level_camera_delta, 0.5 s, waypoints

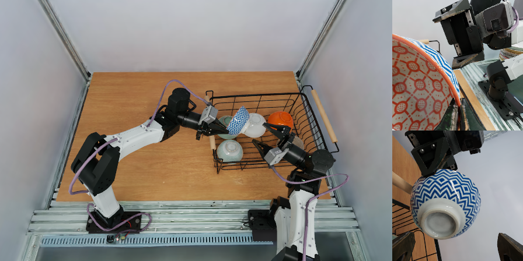R 213 653 370, -81 -7 58, 29 -91 29, 73. L 103 670 391, 95 9 -30, -30 -2 -95, 3. Camera 941, 0 86 51, 100 -1 0

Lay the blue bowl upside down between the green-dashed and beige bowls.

R502500505499502501501 L500483499504501496497
